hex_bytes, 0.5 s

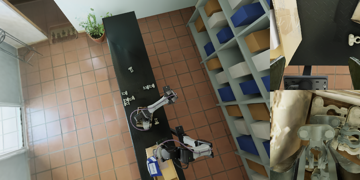R 119 1227 -74, 23 82 -53, -97 16 -17, 28. L 210 1003 -276, -50 85 -14, -24 1 97, 87. Camera 1331, 0 98 18, 100 0 0

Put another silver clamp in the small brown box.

8058027FA800800800FFF800800800800800800000
